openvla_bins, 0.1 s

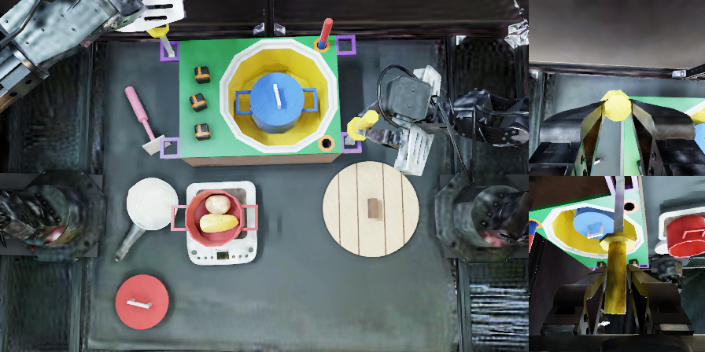R 167 -85 592, -67 -11 74, -23 97 -7, 20. L -195 -278 630, 0 -38 92, 100 -6 -2, 18. Camera 851, -1 -11 -99

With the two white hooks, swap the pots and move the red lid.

128 128 129 128 128 128 0 128 128 129 128 128 128 0
